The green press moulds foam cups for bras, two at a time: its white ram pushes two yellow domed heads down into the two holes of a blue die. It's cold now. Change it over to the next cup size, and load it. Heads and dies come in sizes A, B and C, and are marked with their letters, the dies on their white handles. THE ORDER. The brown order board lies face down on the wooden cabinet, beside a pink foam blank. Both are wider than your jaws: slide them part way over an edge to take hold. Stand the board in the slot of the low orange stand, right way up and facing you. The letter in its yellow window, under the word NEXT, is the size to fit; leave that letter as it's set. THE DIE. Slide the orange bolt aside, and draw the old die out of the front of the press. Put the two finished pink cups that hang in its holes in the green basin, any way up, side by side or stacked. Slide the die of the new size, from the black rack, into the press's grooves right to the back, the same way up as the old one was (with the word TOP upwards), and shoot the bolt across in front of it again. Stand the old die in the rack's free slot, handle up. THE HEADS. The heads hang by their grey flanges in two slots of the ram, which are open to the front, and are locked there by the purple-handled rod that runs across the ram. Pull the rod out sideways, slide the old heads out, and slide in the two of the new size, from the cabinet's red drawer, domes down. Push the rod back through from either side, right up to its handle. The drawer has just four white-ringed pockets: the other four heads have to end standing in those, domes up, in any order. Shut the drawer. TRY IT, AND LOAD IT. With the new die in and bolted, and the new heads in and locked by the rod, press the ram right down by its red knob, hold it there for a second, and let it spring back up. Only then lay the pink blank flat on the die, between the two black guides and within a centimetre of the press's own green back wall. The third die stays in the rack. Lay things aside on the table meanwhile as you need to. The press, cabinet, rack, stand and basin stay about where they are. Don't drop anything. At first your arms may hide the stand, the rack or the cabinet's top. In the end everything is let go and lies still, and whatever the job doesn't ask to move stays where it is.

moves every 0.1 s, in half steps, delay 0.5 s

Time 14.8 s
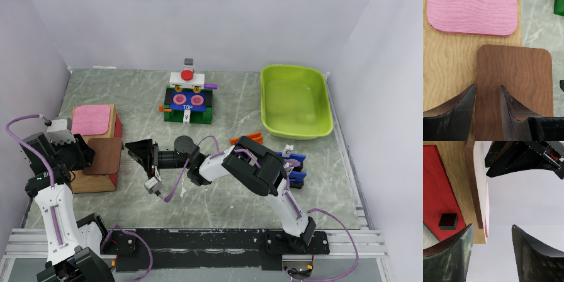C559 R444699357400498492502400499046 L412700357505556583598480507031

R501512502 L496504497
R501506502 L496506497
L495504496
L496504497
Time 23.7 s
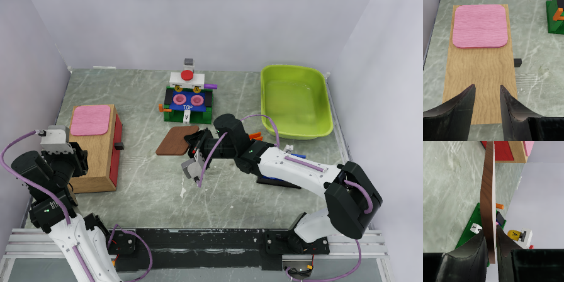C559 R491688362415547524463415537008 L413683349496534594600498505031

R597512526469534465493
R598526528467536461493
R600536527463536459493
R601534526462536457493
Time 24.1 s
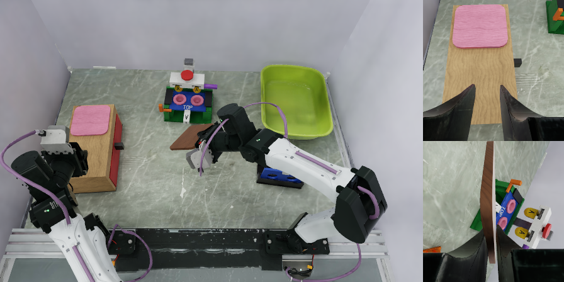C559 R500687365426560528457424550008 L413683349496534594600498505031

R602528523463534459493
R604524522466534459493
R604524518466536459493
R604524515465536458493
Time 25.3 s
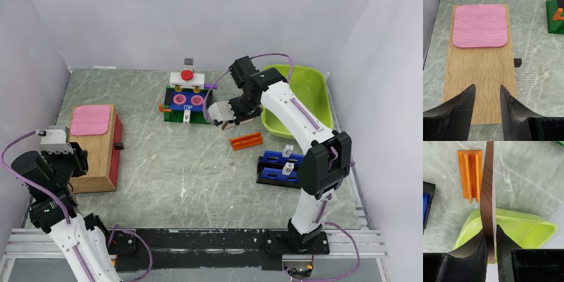C559 R538692388484597520466475591008 L413683349496534594600498505031

R519524485482506492493
R514522488484506493493
R514520488484506493493
R510520485485504494493
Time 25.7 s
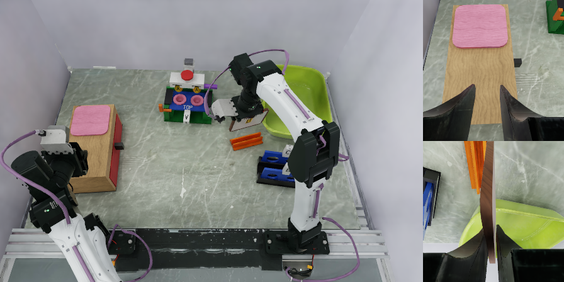C559 R541695390492599513468485594008 L413683349496534594600498505031

R511518487485504494493
R512518484485504494493
R512514484486504496493
R511508483488504495493
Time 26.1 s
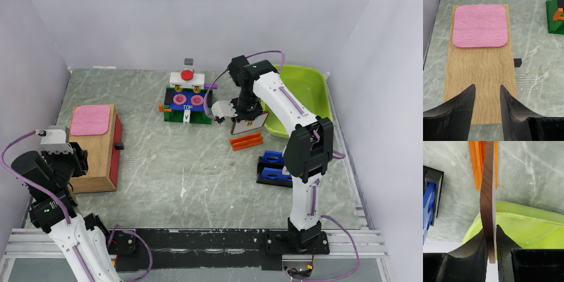C559 R542699390495600508469491595008 L413683349496534594600498505031

R512502480489504497493
R510500481491504496493
R512500480491504496493
R512502480491504496493
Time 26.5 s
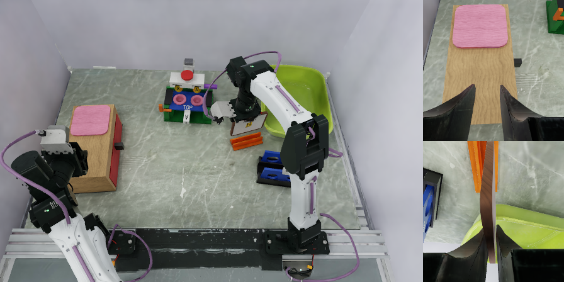C559 R542702392496600505469494595008 L413683349496534594600498505031

R510502481491504496493
R510502481491504496493
R510502481491504496493
R510502481491504496493
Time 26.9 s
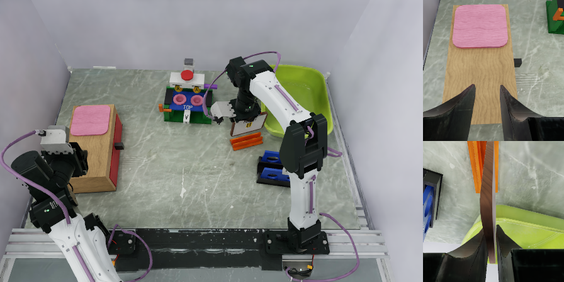C559 R542703392497600504469495595008 L413683349496534594600498505031

R512502480489504497493
R511502483492504498493
R507502487495502498493
R506500490
R504500491
R504500491
R504500491
R504500491
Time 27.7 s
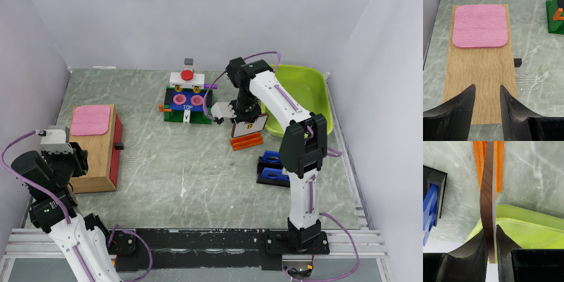C559 R543703390498600502470497595008 L413683349496534594600498505031

R504500491
R504500491
R505500493
R503500494
R504500495
R504500495
R504500495
R504500495
R504500495
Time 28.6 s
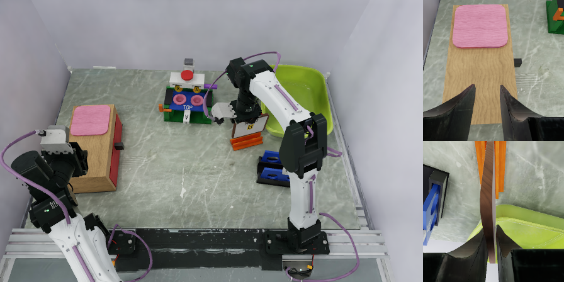C559 R543703390498600501470498596008 L413683349496534594600498505031

R504500495
R503500496
R503500496
R502500495
R503500496
R501504497
R501506497
R501512497
R501518497500502500493
R500520500
R497518504504502503493
R496516509506502503493
R495510512509500504493
R497502511509500504493
R495496512509500504493
R496490509509500504493
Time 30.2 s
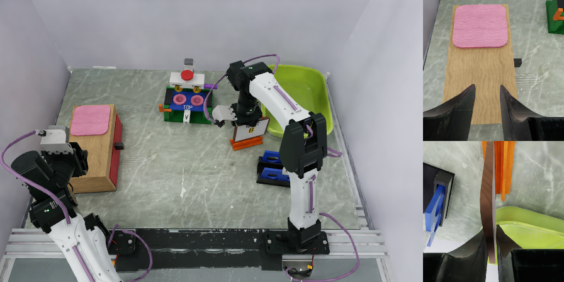C559 R544706388500600498471502596008 L413683349496534594600498505031

R496488509508500502493
R497488506506500503493
R497488506506500503493
R497488506506500503493
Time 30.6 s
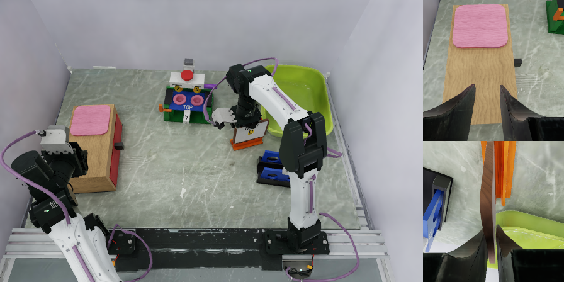C559 R544709388499600498471502596008 L413683349496534594600498505031

R497488506506500503493
R497488506506500503493
R497488506506500503493
R497488506506500503493
R497488506506500503493
R497488506506500503493
R497488506506500503493
R497490504
R498494501
R498496501
hold
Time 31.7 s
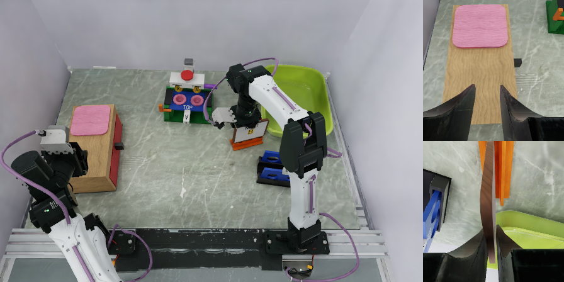C559 R544709389499600499472501596008 L413683349496534594600498505031

hold
hold
R497496502
R497498502
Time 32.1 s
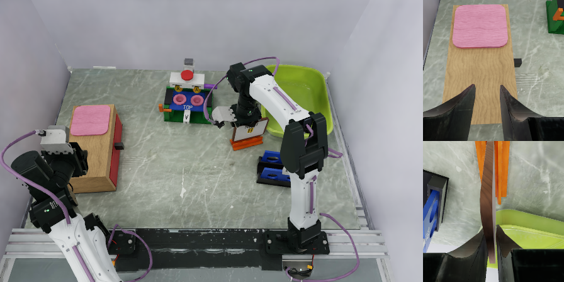C559 R544708389498600501472499596008 L413683349496534594600498505031

R495498503
R495498503
R496498505
R496498505
R496498505
R495498503
R495498503
R496498505
R497498504
R497498504
R497498504
R496498505
R496498505
R496498505
R497498504
R497498504
R497498504
R497498504
R497498504
R497498504
R497498504
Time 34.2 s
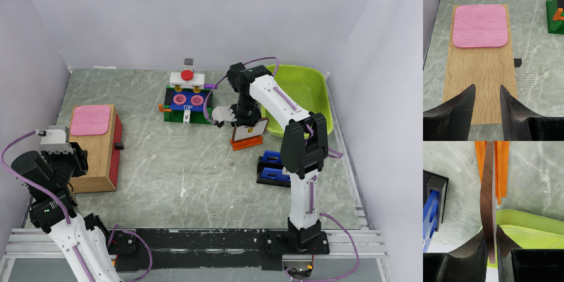C559 R544708389498600501472498596008 L413683349496534594600498505031

R497498504
R497498504
R497498504
hold
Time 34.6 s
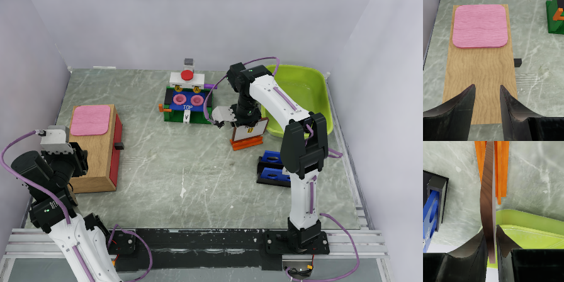C559 R544708389498600501472498596008 L413683349496534594600498505031

hold
hold
hold
R500506500497500499493
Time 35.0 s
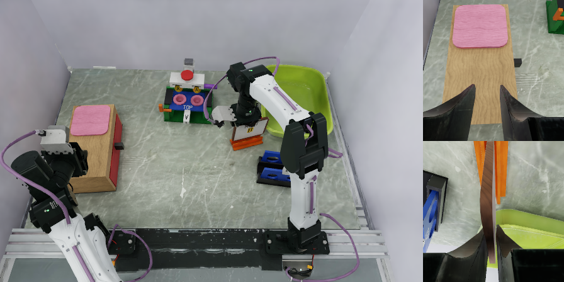C559 R544707390498600502472498596008 L413683349496534594600498505031

R500508500
R501516497494500497493
R500526496491500496493
R502534495490500494493
R503542494487500493493
R505540493487500493493
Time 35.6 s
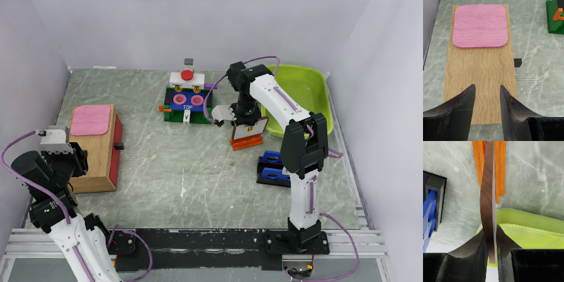C559 R543707390498600502472497596008 L413683349496534594600498505031

R505534493488500495493
R505528493491500496493
R503530494491500496493
R502532495491500496493
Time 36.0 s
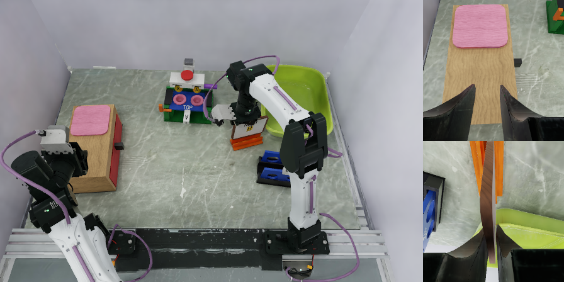C559 R543707391498600502472497596008 L413683349496534594600498505031

R500538496491500496493
R499544498491500496493
R499544498491500496493
R500546500491500496493
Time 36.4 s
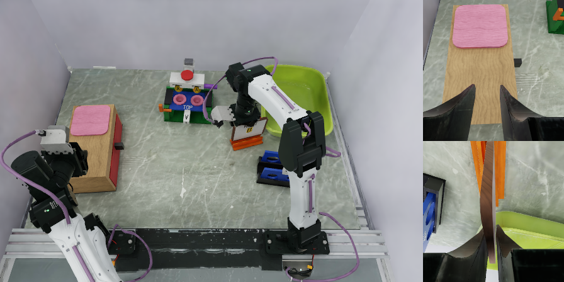C559 R543709391498600501472499596008 L413683349496534594600498505031

R500548500491500496493
R500548500491500496493
R500548500491500496493
R500548500491500496493
R500548500491500496493
R500546500491500496493
R500546500491500496493
R500546500491500496493
R500546500491500496493
R500546500491500496493
R500546500491500496493
R499546498491500496493
R499546498491500496493
R500546500491500496493
R500500500500500500493
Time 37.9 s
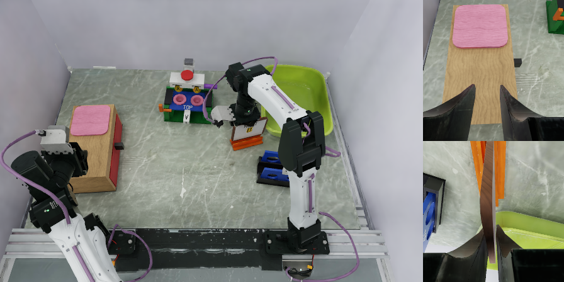C559 R543709391499600500472499596008 L413683349496534594600498505031

hold
hold
hold
hold
R500502500
R500500500
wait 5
R500496500
R500492500
R500480500
R502470499
R502466495
R505466488495500498493
R508478482491500496493
R509488479491500496493
R509496479491500496493
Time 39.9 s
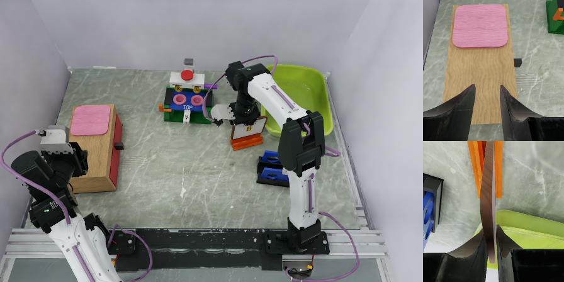C559 R543707392498600502472497596008 L413683349496534594600498505031

R508500482491500496493
R509500483491500496493
R507500484491500496493
R506500485494500497493
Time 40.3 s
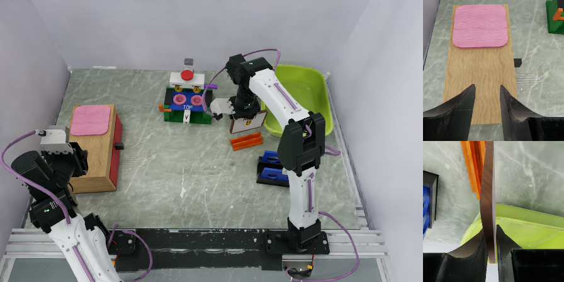C559 R542702394496600505472494596008 L413683349496534594600498505031

R506500485494500497493
R506500485494500497493
R507500487494500497493
R507500487494500497493
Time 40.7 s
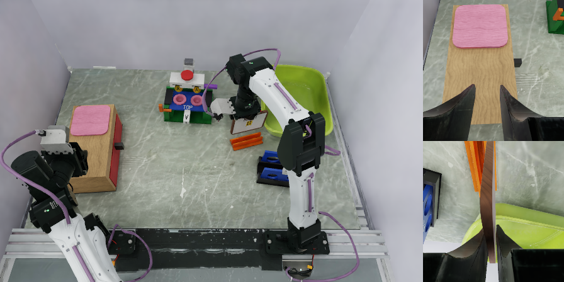C559 R542702393497600504472496596008 L413683349496534594600498505031

R508500486494500497493
R506500485494500497493
R506500485494500497493
R506500485494500497493
R508500486494500497493
R508500486494500497493
R507500487495500498493
R505500488
R503500489
R503500489
R503500489
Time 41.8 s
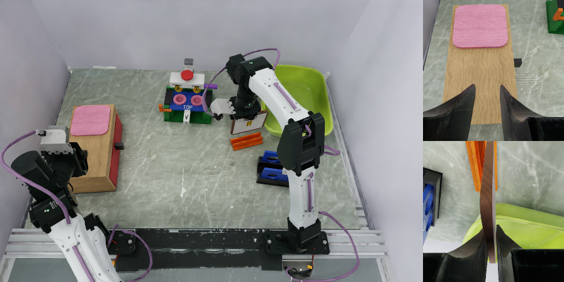C559 R542702393497600503472496596008 L413683349496534594600498505031

R506500490
R506500490
R504500491
R501500490
R501500490
R502500492
R504500491
R504502491
R503506489
R504512486
R503518485
R505520484497498499493
R504516486
R501510490
R500504491506498503493
R499496494509498504493
R497488495509498504493
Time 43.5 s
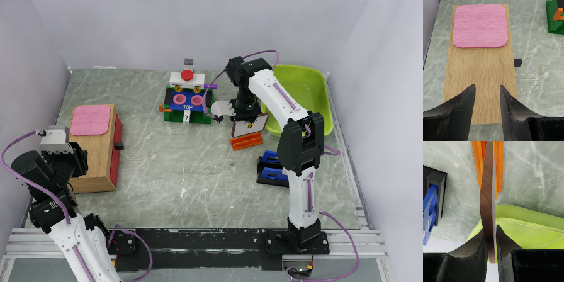C559 R543705391499600499472501596008 L413683349496534594600498505031

R497482495509498504493
R497482495506498503493
R499482494505498502493
R499480494505498502493
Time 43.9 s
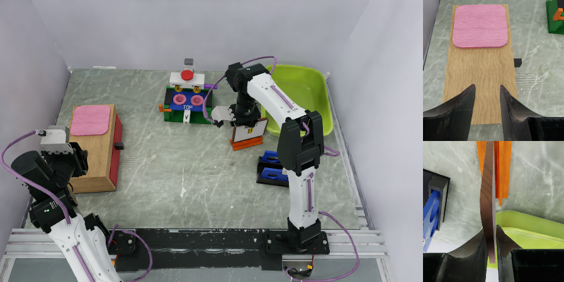C559 R544709390500600498472502596008 L413683349496534594600498505031

R499480494505498502493
R498480492505498502493
R499480494505498502493
R499482494
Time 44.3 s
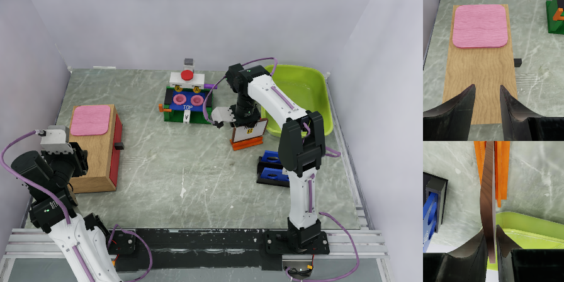C559 R544710390499600499472501596008 L413683349496534594600498505031

R499486494
R499490494
R499490494
R499490494
R497492495
R497492495
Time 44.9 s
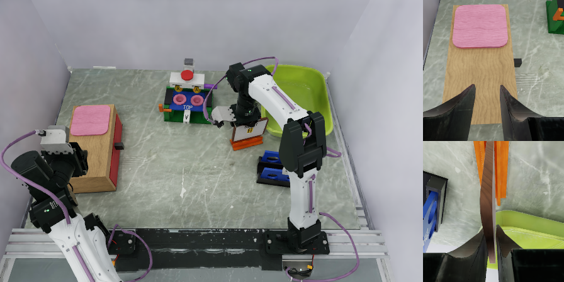C559 R544708390499600500472500596008 L413683349496534594600498505031

R498492497
R498492497
R498492497
R497492495
